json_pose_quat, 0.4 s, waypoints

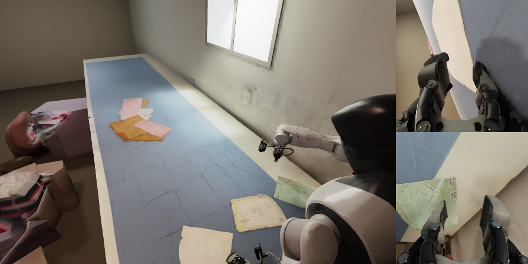R 572 -246 168, 17 -20 -96, 62 -74 26, 51. L 201 333 23, 83 31 -46, -42 -17 -89, 32. Camera -166 680 1077, 76 -35 -55, -42 -91 0
{"right": {"position": [0.572, -0.246, 0.168], "rotation": [0.124, 0.931, 0.340, 0.047], "gripper": 0.051}, "left": {"position": [0.201, 0.333, 0.023], "rotation": [0.429, -0.703, 0.483, -0.298], "gripper": 0.032}}

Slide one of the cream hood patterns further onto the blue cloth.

{"right": {"rotation": [0.125, 0.931, 0.340, 0.047], "gripper": 0.050}, "left": {"position": [0.214, 0.354, 0.022], "rotation": [0.435, -0.707, 0.474, -0.295], "gripper": 0.034}}
